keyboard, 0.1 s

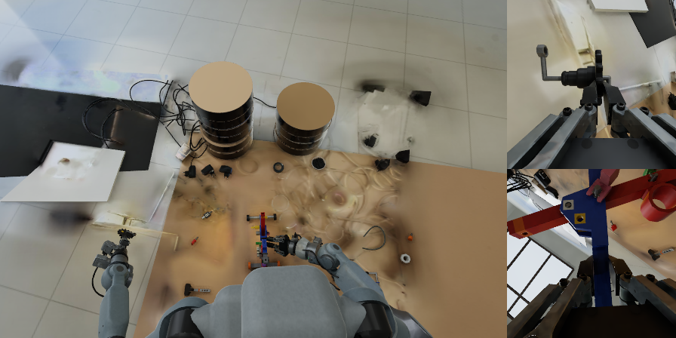R 40 1295 217, -88 40 26, 4 60 -80, 18. L -612 1368 247, -29 71 64, 47 -48 74, 8. Camera 1517, 0 92 40, 100 0 0

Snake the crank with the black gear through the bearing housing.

R> x18 L> d10 r4 w1 i1 e4 j1 x8
